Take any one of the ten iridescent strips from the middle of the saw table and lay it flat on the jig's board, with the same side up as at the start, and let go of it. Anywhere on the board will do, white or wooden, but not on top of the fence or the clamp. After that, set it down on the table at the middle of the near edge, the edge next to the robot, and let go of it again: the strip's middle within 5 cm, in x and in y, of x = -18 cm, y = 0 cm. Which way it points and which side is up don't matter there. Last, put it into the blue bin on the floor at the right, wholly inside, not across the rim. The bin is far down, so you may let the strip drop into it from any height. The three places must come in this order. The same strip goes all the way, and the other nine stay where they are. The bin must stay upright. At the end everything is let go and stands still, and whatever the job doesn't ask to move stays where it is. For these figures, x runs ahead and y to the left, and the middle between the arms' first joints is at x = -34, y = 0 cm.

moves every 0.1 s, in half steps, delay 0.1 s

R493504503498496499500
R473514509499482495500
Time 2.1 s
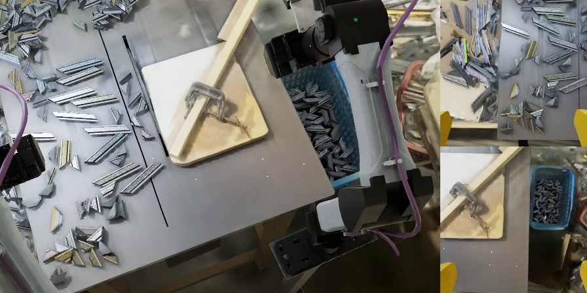C567 R534708382482590539592501540093 L411703326481587546592499539093

R442532519496462488500
R401552524493438481500
R366572524492416474500
R340588513494400471500
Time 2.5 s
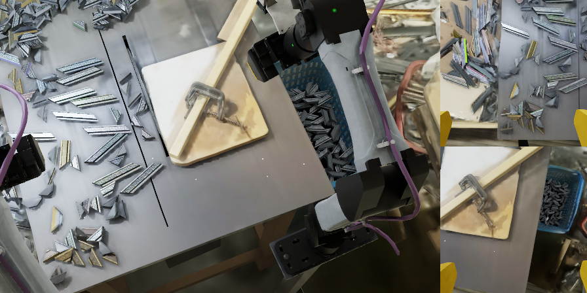C567 R521716384479594528578499563093 L411703326481587546592499539093

R323600495498386468500
R310610469500376469500
R308620442502370471500
R314626413503368472500
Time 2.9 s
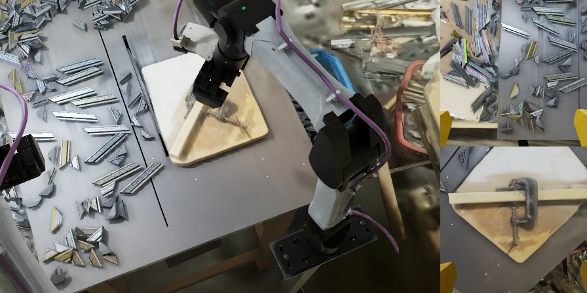C567 R490736378483598508525496597093 L411703326481587546592499539093

R331626393504370474500
R355622380505376477500
R384612378505388480500
R413596389506404483500
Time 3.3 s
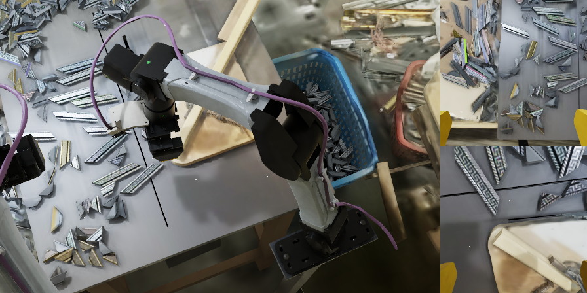C567 R464758357494600498459499591093 L411703326481587546592499539093

R439576412506424487500
R463550445503448490500
R483522478503470495500
R495506497504484498500
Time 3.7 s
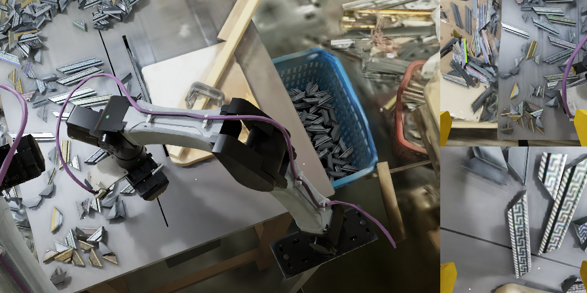C567 R456768344499600498432501573093 L411703326481587546592499539093

R501500503504492498500
R502500504503494495500
R506500501501496494500
R506500501501496494500
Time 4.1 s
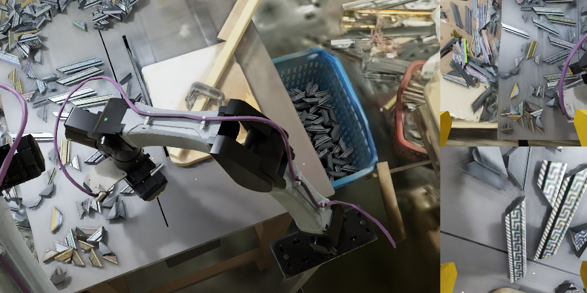C567 R455768345498600499430499572093 L411703326481587546592499539093

R507502500501498494500
R507502500501498494500
R507502500501498494500
R507502500501498494500
R507502500501498494500
R507500500500498493500
R508502498499498495500
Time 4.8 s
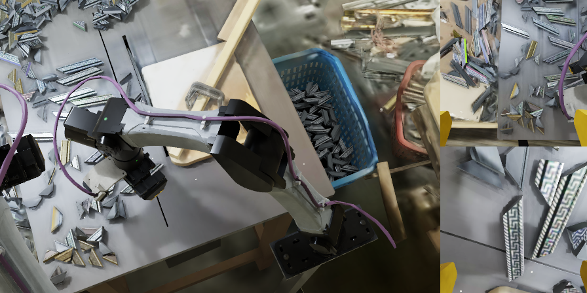C567 R454768345497600500430498572093 L411703326481587546592499539093

R512504496498498492500
R515504495498498492500
R515504495498498492500
R513504494498500492500
R513504494497500493500
R513504494497500493500
R513504494497500493500
R513504494497500493500
R513504494497500493500
R513504494497500493500
R513504494497500493500
R513504494497500493500
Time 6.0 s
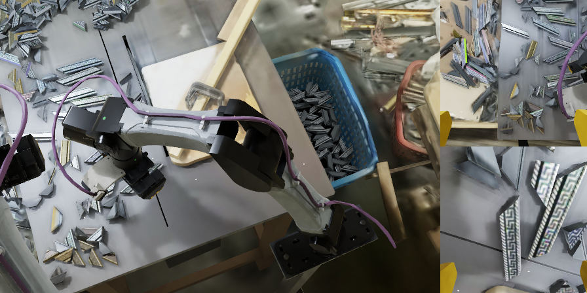C567 R454768345498600500430499571093 L411703326481587546592499539093

R510504495
R509504496
R507502497
R504502498
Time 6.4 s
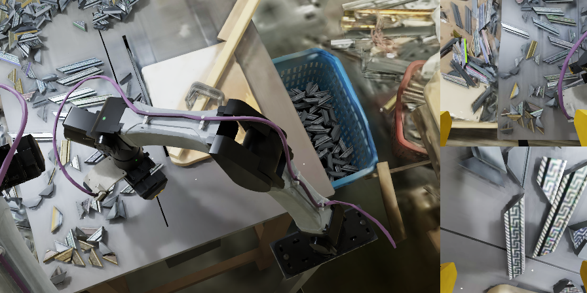C567 R455768345499600500430500571093 L411703326481587546592499539093

R503508495499500497460
R500512493499498497460
R497516489499498497460
R495518485501498498479
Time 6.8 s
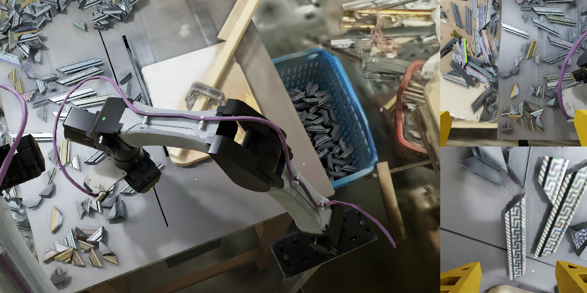C567 R455769345501600499430501571044 L411703326481587546592499539093

R493518484500498500489
R491518483
R491518488
R492524493
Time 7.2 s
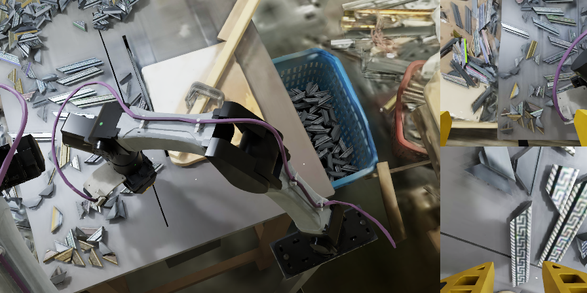C567 R455770343501600499428502570033 L411703326481587546592499539093

R494526494
R496530495
R496532495
R496534495
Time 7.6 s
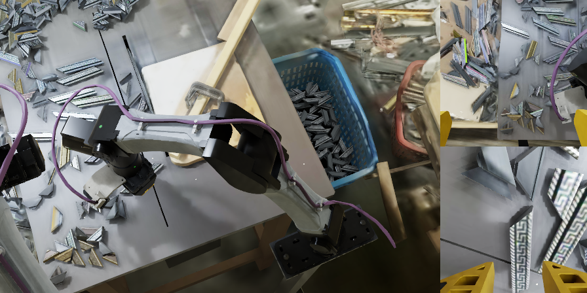C567 R455772343502600499428502570033 L411703326481587546592499539093

R496532495
R496532495
R496532495
R496532495
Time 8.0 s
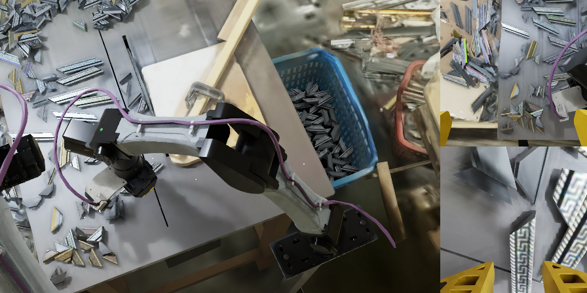C567 R455775343502600499428502570033 L411703326481587546592499539093

R496532495
R496532495
R496532495
R496526495
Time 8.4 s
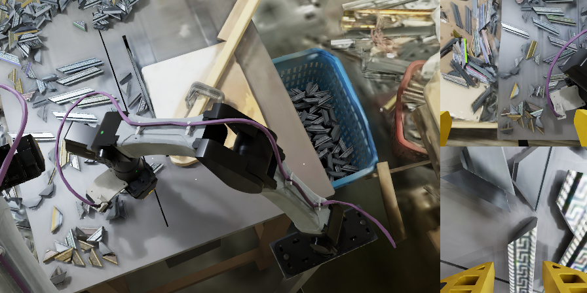C567 R455778343502600499428502570033 L411703326481587546592499539093

R496526495
R498528496
R499532495
R500500500500500500500
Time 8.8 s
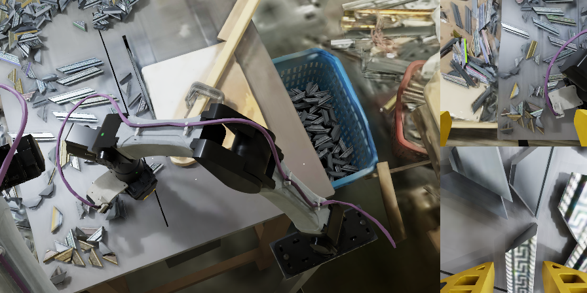C567 R454780343501600499428501570033 L411703326481587546592499539093

hold
R500500500
hold
R500500500500500500467
R500500500500500500467
R500500500500500500481
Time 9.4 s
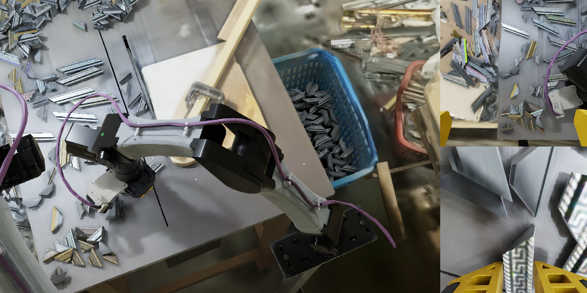C567 R454780343501600499428501570019 L411703326481587546592499539093

R498500499500500500481
R500500500500500500481
R500466500
R500434500
R519404511500512500490
R541388520499522502490
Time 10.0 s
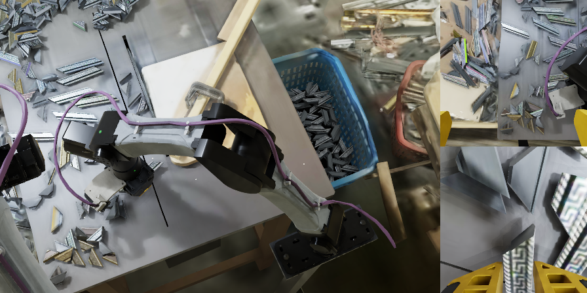C567 R453775343501600499428502570019 L411703326481587546592499539093

R570408531500528500490
R582424545502532504490
R584452546502532504490
R589474542500530500490
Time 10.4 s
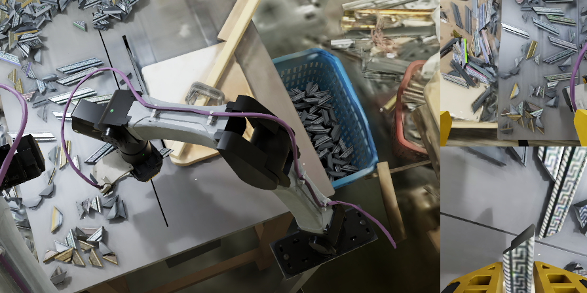C567 R463765349501600499438502578019 L411703326481587546592499539093

R585482542501528503490
R576480541501526505490
R570478547504528509490
R560478548507526511490
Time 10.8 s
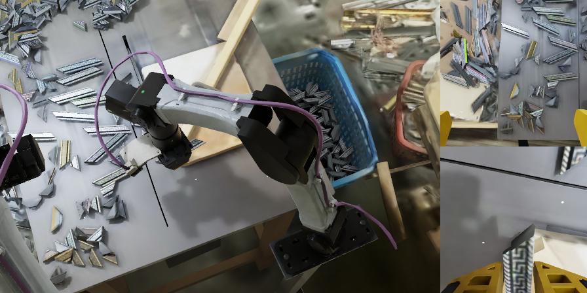C567 R477765356505600496449506586019 L411703326481587546592499539093

R554482542507524511490
R539482533507518511490
R527492525507512511490
R520500521508508510490
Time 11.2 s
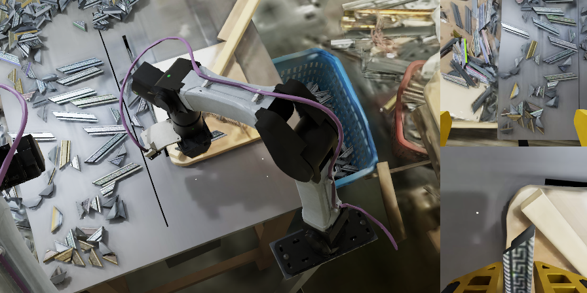C567 R486765361504600496459505591019 L411703326481587546592499539093

R518504520508506510490
R514502520508506510490
R509498520507504511490
R507494519509504512490
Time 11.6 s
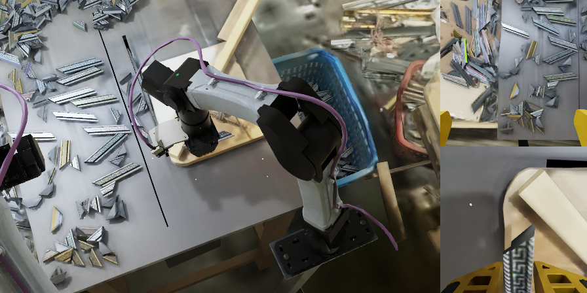C567 R489768362505600496462506592019 L411703326481587546592499539093

R507494516509502512490
R509494517508502510490
R507494516508502510490
R502490515508502510490
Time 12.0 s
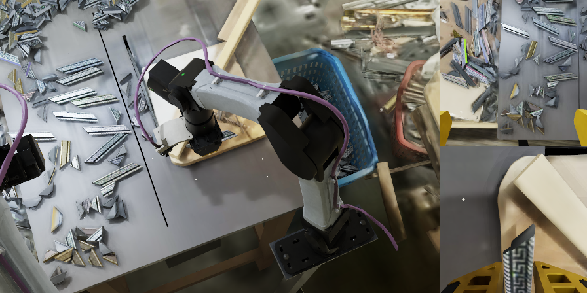C567 R490770363504600496463505593019 L411703326481587546592499539093

R503490511508502510490
R499486509508500510490
R499486509506500509490
R499484509506500509490
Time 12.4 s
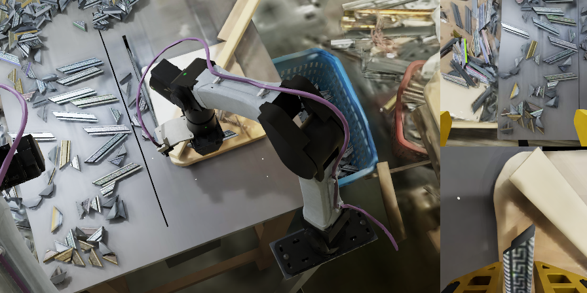C567 R491770364504600496463505593019 L411703326481587546592499539093

R499484509506500509490
R499484509506500509490
R499484509506502509490
R499484509506502509490
R499484509506502509490
R499484509506502509490
R499484509506502509490
R499484509508502510490
R500486507506500509490
R500490504504500505490
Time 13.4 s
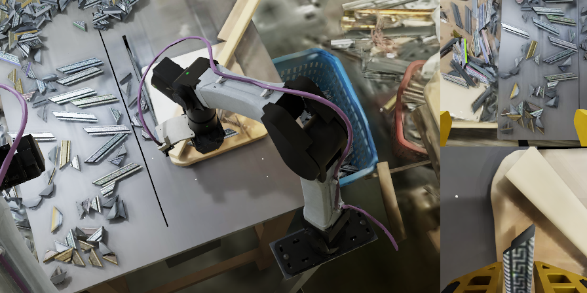C567 R491769364501600498463502593019 L411703326481587546592499539093

R498496503
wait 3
R502504504
R505508503
R509512501
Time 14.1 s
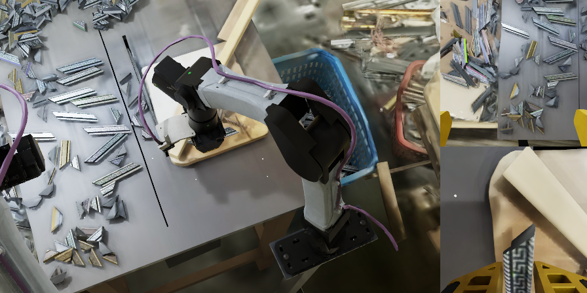C567 R491769365501600499463502593019 L411703326481587546592499539093

R509512501
R503512502
R501514503
R499516502
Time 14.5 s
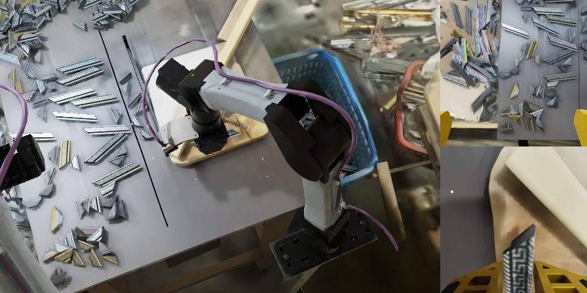C567 R492772365501600499463502593019 L411703326481587546592499539093

R499518502
R499520502
R499522502
R500526500
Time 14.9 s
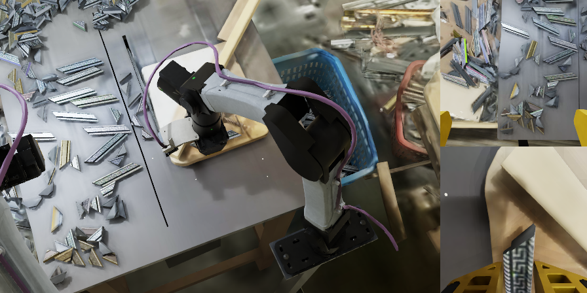C567 R492773365500600500463500593019 L411703326481587546592499539093

R503528499
R503530499
R503530499
R501532498
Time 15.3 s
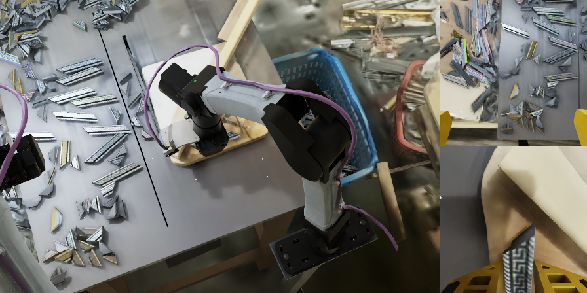C567 R492775365499600501463499593019 L411703326481587546592499539093

R503536499
R504540498
R505544496496500495490
R500500500500500500490
